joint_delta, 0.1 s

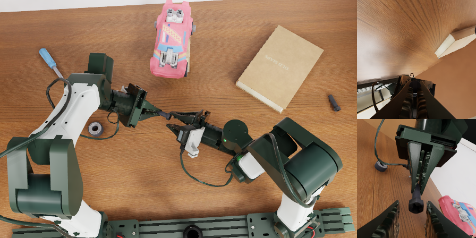R joints 33 111 21 85 -29 -41, 283 40 127, 46 88 -7, 70 -32 64, 35. L joints -6 102 66 -49 51 -59, 311 83 127, -2 -78 -62, 78 -40 48, 11. Camera 16 28 886, 33 -1 -94, -5 -100 -1

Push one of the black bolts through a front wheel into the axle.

R500514518497509507501 L500500500500500500494
